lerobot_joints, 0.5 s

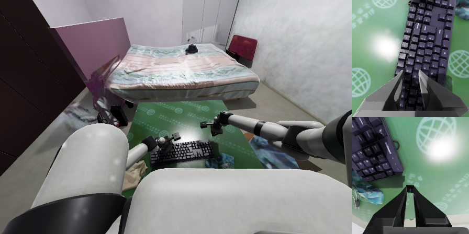R joints -34 34 -54 -79 -23 37 -61, 515 -207 61, -1 0 -100, 99 -15 -1, 15. L joints 3 44 -33 -114 -10 35 -41, 419 87 36, 19 -50 -85, -94 -35 0, 34. Torso joints 398. Base. Camera 63 57 695, 71 1 -71, 1 -100 -1
{"right_j1.pos": -34.4, "right_j2.pos": 33.7, "right_j3.pos": -53.7, "right_j4.pos": -78.8, "right_j5.pos": -22.7, "right_j6.pos": 37.4, "right_j7.pos": -60.9, "right_grip.pos": 16, "left_j1.pos": 2.8, "left_j2.pos": 44.3, "left_j3.pos": -32.6, "left_j4.pos": -114.1, "left_j5.pos": -9.5, "left_j6.pos": 34.8, "left_j7.pos": -40.7, "left_grip.pos": 38, "t1.pos": 398.1, "forward.pos": 0.0, "left.pos": 0.0, "turn_left.pos": 0.0}

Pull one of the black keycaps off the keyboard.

{"right_j1.pos": -33.2, "right_j2.pos": 32.3, "right_j3.pos": -44.8, "right_j4.pos": -67.6, "right_j5.pos": -22.1, "right_j6.pos": 36.0, "right_j7.pos": -60.9, "right_grip.pos": 0, "left_j1.pos": 2.8, "left_j2.pos": 44.3, "left_j3.pos": -32.6, "left_j4.pos": -114.1, "left_j5.pos": -9.5, "left_j6.pos": 34.8, "left_j7.pos": -40.7, "left_grip.pos": 38, "t1.pos": 398.1, "forward.pos": -0.2, "left.pos": -0.2, "turn_left.pos": 0.0}
